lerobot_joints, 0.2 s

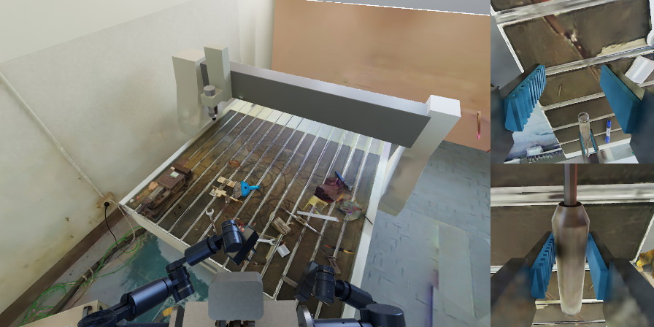R joints 117 -72 33 126 36 -108 15, 250 -252 55, 10 20 -98, -85 53 3, 23. L joints -129 -118 151 -75 -30 99 -124, 369 -34 134, -2 -29 -96, 76 -63 17, 43. Camera -72 -34 1257, 69 1 -72, -1 -100 -3
{"right_j1.pos": 117.1, "right_j2.pos": -72.2, "right_j3.pos": 33.0, "right_j4.pos": 125.6, "right_j5.pos": 35.9, "right_j6.pos": -107.9, "right_j7.pos": 15.4, "right_grip.pos": 26, "left_j1.pos": -128.7, "left_j2.pos": -117.7, "left_j3.pos": 150.6, "left_j4.pos": -74.8, "left_j5.pos": -30.0, "left_j6.pos": 98.9, "left_j7.pos": -123.6, "left_grip.pos": 47}

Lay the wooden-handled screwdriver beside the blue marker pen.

{"right_j1.pos": 111.5, "right_j2.pos": -67.6, "right_j3.pos": 36.4, "right_j4.pos": 130.9, "right_j5.pos": 34.0, "right_j6.pos": -108.9, "right_j7.pos": 11.2, "right_grip.pos": 0, "left_j1.pos": -128.7, "left_j2.pos": -117.7, "left_j3.pos": 150.6, "left_j4.pos": -74.8, "left_j5.pos": -30.0, "left_j6.pos": 98.9, "left_j7.pos": -123.6, "left_grip.pos": 46}
